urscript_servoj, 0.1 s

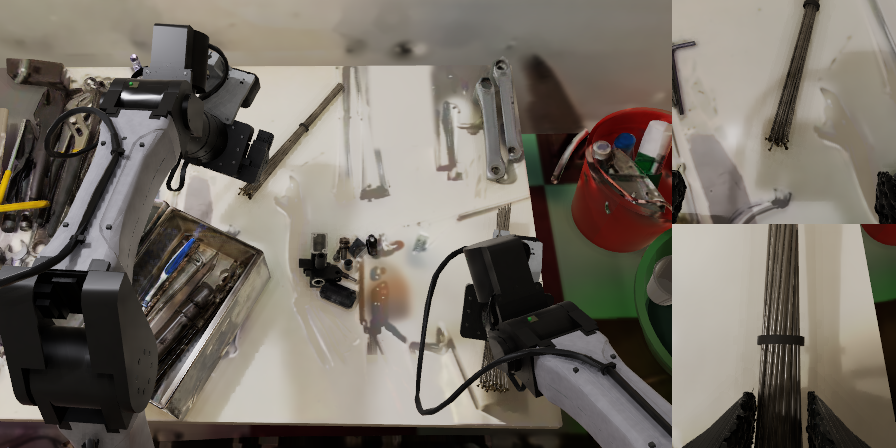R joints 18 77 37 -23 15 23, 291 -183 48, 49 -13 -86, -17 -98 4, 28. L joints -4 115 101 -52 8 15, 479 169 137, 40 -17 -90, -38 -93 1, 94. Camera -6 11 855, 46 2 -89, 0 -100 -3
servoj([0.3170, 1.3359, 0.6417, -0.4073, 0.2679, 0.4091]) # right
rq_move(180) # right
servoj([-0.0768, 2.0014, 1.7691, -0.9067, 0.1390, 0.2677]) # left
rq_move(0) # left

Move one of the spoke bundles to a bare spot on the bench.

servoj([0.3058, 1.3778, 0.5696, -0.2741, 0.2173, 0.3862]) # right
rq_move(255) # right
servoj([-0.1017, 2.1297, 1.8791, -0.8606, 0.1801, 0.3256]) # left
rq_move(4) # left
